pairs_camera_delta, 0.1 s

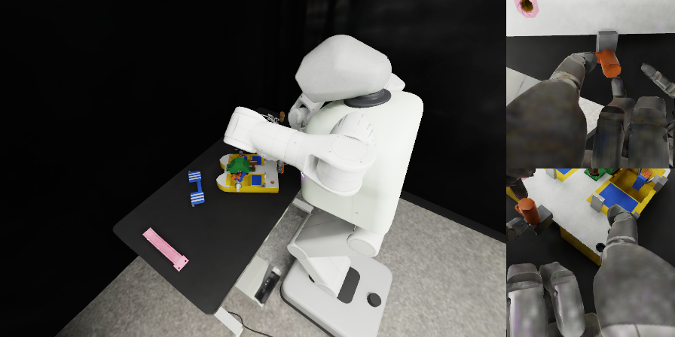R 153 -79 1209, -69 71 -17, -63 -69 -36, 92, tips -62 -46 199, -62 -158 197, -24 -79 96, -4 -83 91, 16 -88 80. L 157 -15 1165, -18 49 85, 71 -53 46, 32, tips -45 74 198, -44 114 197, -25 76 100, -5 79 94, 14 83 85. Camera 935, 0 -67 -74

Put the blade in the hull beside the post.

R: position x=+0 y=+0 z=+0 grip=+3 thumb thumb_x=+0 thumb_y=+0 thumb_z=+0 index index_x=+0 index_y=+1 index_z=+0 ring ring_x=+0 ring_y=+0 ring_z=+0 little little_x=+0 little_y=+0 little_z=+0 | L: position x=+4 y=-3 z=-11 rotation rx=+0.0 ry=+0.0 rz=-0.2 grip=+3 thumb thumb_x=+0 thumb_y=+0 thumb_z=+0 index index_x=+0 index_y=+0 index_z=+0 ring ring_x=+0 ring_y=+0 ring_z=+0
